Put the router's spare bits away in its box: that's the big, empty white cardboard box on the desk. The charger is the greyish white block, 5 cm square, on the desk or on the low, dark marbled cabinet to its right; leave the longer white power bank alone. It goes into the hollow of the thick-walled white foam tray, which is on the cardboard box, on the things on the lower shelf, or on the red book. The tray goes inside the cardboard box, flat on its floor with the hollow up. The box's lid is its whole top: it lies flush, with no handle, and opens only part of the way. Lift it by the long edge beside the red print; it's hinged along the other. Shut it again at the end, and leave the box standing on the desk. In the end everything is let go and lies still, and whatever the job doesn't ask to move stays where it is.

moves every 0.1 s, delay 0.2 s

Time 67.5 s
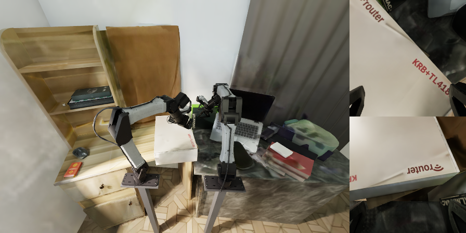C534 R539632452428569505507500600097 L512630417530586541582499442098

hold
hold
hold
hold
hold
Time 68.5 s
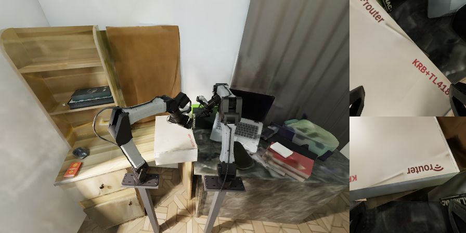C534 R539632452428569505507500600097 L512630417530586541582499442098

done
